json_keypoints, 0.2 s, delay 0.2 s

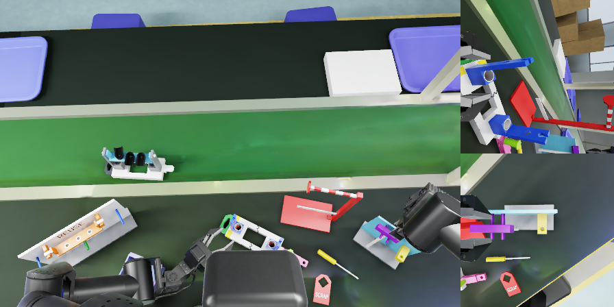R 270 -433 221, -10 8 -99, -79 60 13, 27. L 265 61 97, 63 -70 -32, -75 -65 -5, 47. Camera 76 23 1252, 38 2 -92, 1 -100 -2
{"right": {"points": [282.6, -443.2, 340.0, 288.6, -447.6, 217.9, 251.6, -419.3, 224.1]}, "left": {"points": [189.4, 145.6, 135.9, 240.0, 39.1, 95.5, 290.5, 82.9, 99.0]}}

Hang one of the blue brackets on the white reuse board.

{"right": {"points": [282.4, -443.2, 339.9, 288.9, -447.8, 217.8, 251.3, -419.1, 224.1]}, "left": {"points": [234.6, 161.2, 137.9, 253.7, 48.8, 87.5, 314.9, 77.1, 93.0]}}
